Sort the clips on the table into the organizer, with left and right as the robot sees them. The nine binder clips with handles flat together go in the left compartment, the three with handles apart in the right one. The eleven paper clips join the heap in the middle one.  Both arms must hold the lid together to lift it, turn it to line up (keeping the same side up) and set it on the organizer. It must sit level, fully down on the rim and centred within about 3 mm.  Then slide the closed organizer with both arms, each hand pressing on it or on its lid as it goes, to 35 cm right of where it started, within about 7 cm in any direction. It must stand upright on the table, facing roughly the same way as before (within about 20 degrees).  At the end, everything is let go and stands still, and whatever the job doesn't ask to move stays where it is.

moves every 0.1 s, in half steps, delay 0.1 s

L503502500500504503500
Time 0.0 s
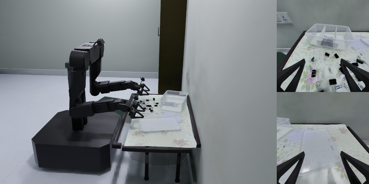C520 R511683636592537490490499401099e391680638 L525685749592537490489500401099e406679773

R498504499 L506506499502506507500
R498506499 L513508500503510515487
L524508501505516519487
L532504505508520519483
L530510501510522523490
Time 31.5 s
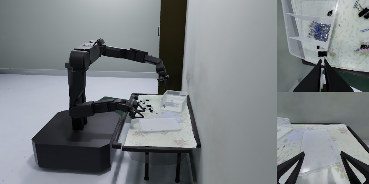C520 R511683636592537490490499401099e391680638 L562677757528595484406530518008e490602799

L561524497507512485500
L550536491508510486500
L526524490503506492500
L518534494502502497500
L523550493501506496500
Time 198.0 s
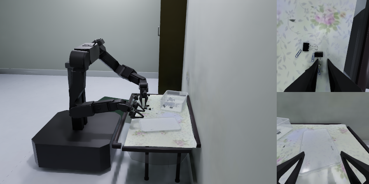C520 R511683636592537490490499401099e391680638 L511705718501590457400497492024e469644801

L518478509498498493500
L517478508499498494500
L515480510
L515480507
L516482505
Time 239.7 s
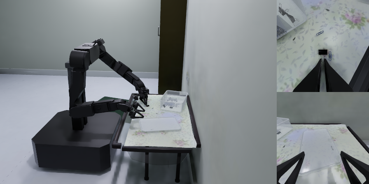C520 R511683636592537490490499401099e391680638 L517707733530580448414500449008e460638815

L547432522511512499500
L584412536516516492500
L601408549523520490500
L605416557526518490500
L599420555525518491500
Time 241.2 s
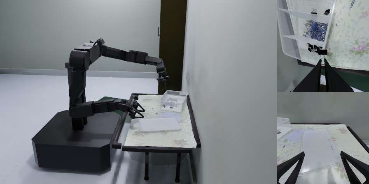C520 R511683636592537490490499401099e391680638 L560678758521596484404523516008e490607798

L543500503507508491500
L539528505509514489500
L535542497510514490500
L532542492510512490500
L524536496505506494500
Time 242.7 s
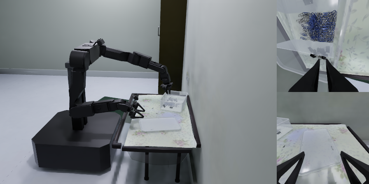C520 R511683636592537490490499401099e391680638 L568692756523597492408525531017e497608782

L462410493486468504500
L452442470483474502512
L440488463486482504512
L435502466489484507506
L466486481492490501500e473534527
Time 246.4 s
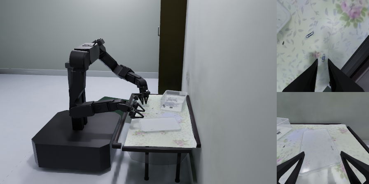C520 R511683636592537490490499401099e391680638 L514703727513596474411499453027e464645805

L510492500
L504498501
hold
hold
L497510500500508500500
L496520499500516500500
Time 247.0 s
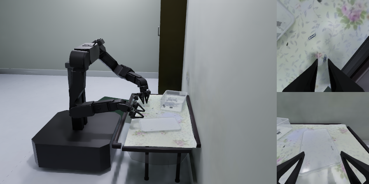C520 R511683636592537490490499401099e391680638 L515702726514595472411500455027e465644804

L498520503502510501500
L502520507502508501500
L500518503503512500500
L502520507504510501500
L502514501502508501500
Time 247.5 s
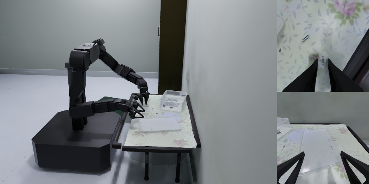C520 R511683636592537490490499401099e391680638 L513705726510595470406499466027e466643804

L502508501
L501504498
L501504498
L501504498
L501510498
L501514496
L498514496
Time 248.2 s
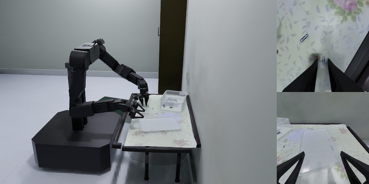C520 R511683636592537490490499401099e391680638 L514707726509595471405500468027e467643804

L497510498500500500495
L497510498500500500495
L494510498500500503494
L496510499500500503494
L496510499500498503494
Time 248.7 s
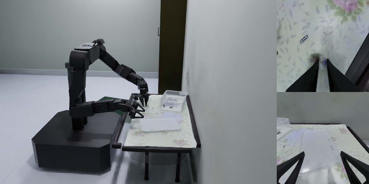C520 R511683636592537490490499401099e391680638 L514708726510595470405500469020e467643803

L496510499502498501494
L493510499500500503494
L493510499500500503495
L494510501500498503495
L494510501500498503495
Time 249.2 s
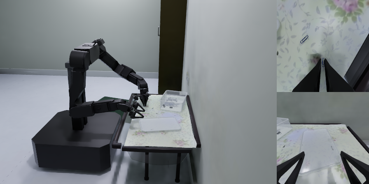C520 R511683636592537490490499401099e391680638 L514708726510595470405500469008e468643803

L493510499500500503495
L493510499500500503495
L494508501502500501495
L494508501502500501507
L494508501
L494508501
L496506499
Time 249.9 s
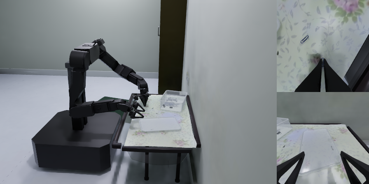C520 R511683636592537490490499401099e391680638 L514708726510595470405500469005e468643803

L497506500
L496506499
L497506500
L497506500
L497494500
L500482500
L510446503504508498500
L528414507508514493500
L553380507510522485500
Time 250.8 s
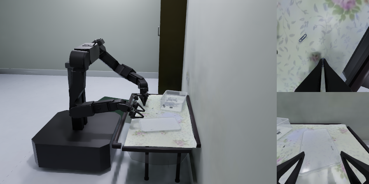C520 R511683636592537490490499401099e391680638 L514704726507596474404500472005e469641803

L560374514512524484500
L571398526514524483500
L579420529514524483500
L582456534513516487500
L582480529510510490500e538448481
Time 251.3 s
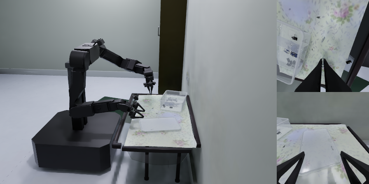C520 R511683636592537490490499401099e391680638 L529680729514597482401514498005e480627802

L577494525508510493500e537456473
L552494515507508495500
L554492515505504494500
L563496517506512492500
L577490515506510492500
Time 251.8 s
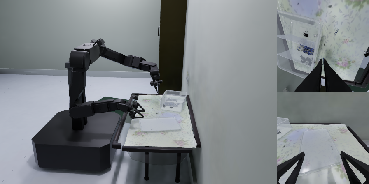C520 R511683636592537490490499401099e391680638 L544680735518597487402520510006e487618797

L554486512502504494500
L548496510502506494500
L560508514506514492500
L551500507504506495500
L544510499503504492500
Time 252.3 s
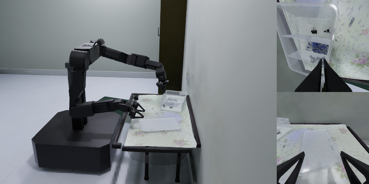C520 R511683636592537490490499401099e391680638 L558681738523597490406525521006e493613788

L536542500502512491500
L525562497504510495500
L522560495507508495500
L517550495502506497500
L508546496
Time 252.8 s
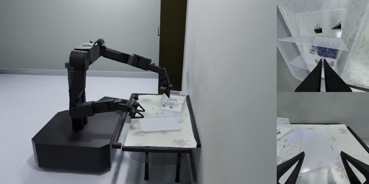C520 R511683636592537490490499401099e391680638 L567692736529595489410531531006e497612777

L508528506
L500520503
L499514502502500501514
L496514499502500501507
L492502497
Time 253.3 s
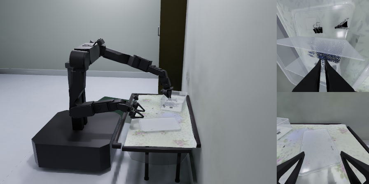C520 R511683636592537490490499401099e391680638 L569697736529595490410531531012e499612772

L488494499
L482468501493498502500
L478444503488496506500
L474428517485492509500
L470420512481490511500
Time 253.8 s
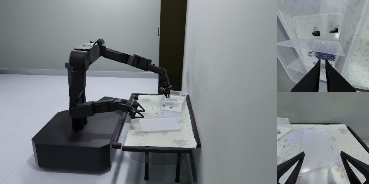C520 R511683636592537490490499401099e391680638 L564692736524596489408526529013e497612777

L461430492477490510516e468522569
L448452482477490510516e463542563
L448486479477492510508
L443510485484494510500
L443500473480490512500
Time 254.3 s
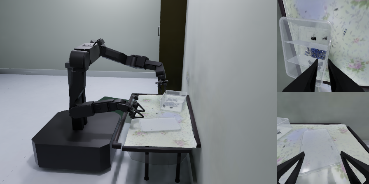C520 R511683636592537490490499401099e391680638 L553680732515596476403520517027e491617790

L445496469483492509500
L444506464479492511500
L444512461474492513500
L453516476481492511500
L461532482480492509500
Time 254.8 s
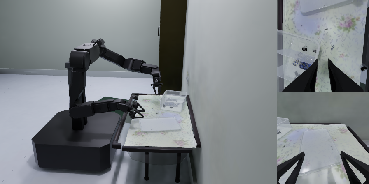C520 R511683636592537490490499401099e391680638 L540682721508591460401511506027e486626793

L467542484475492509500
L472548493483492509500
L478546495485492509500
L490534497486492504500
L491532498488494506500
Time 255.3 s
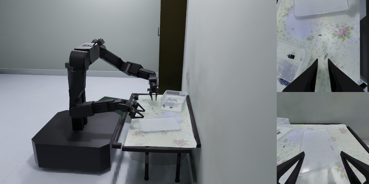C520 R511683636592537490490499401099e391680638 L533692716504584446400504499027e481634794

L490530497491496505500
L492524494493496505500
L492516494495496503500
L495514496493496502500
L494514498493498502500
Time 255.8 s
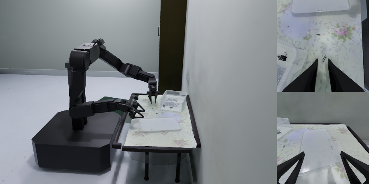C520 R511683636592537490490499401099e391680638 L531698715503581441400501497027e479638793

L494516498
L495516496496498502500
L494512495496498502500
L494508498
L496504499
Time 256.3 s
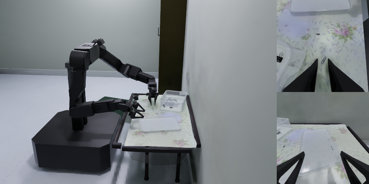C520 R511683636592537490490499401099e391680638 L531700715503580440400500496027e478639793

hold
hold
hold
hold
hold
hold
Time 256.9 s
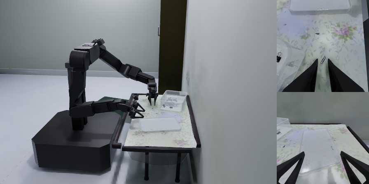C520 R511683636592537490490499401099e391680638 L531701715503579439400500495027e478640793

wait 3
L498512499
L497520498
L494524498
L496524502
L498522503
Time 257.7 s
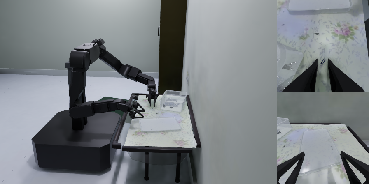C520 R511683636592537490490499401099e391680638 L530704714503579438400501496027e478641792

L499516502
L496512502
L496510505
L496508505
L496508505
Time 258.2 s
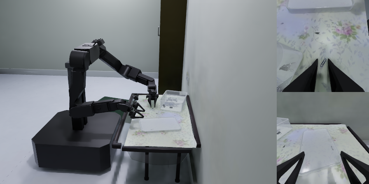C520 R511683636592537490490499401099e391680638 L531705714504578438400501495027e478641791

L495514503
L498518503
L499516502
L497510500499500502495
L497506500500502500495
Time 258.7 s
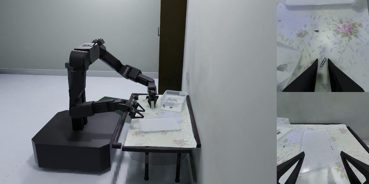C520 R511683636592537490490499401099e391680638 L531707714503578438400500495026e478641790

L497506500502502501494
L497506500502500501494
L497506500502500501494
L497504500502502501494
L497504500502500501494
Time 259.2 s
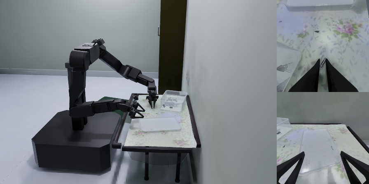C520 R511683636592537490490499401099e391680638 L531707714504578437400500495015e478641790

L497504500502500501495
L494504501502502501495
L494504501502502501495
L497504500502500501495
L496504502502500501495
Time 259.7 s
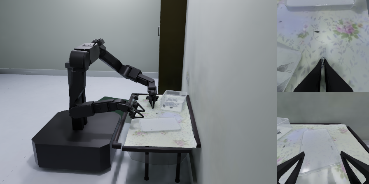C520 R511683636592537490490499401099e391680638 L531707714503578437400500495007e478641790

L496504502502502501495
L496504502500502500507
L499504502
L499506504
L499506504
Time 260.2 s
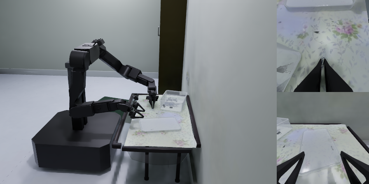C520 R511683636592537490490499401099e391680638 L531707714503577437400500495007e478641790

L499506504
L499506504
L499506504
L499506504
L499494504
L499482504
L501466506
L503450505
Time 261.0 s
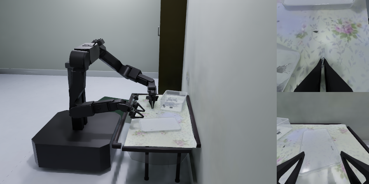C520 R511683636592537490490499401099e391680638 L530707714502579439400499496007e478641790

L508456503
L514470514498498496500
L518480516
L517480514497496495500
L517482514498496496500
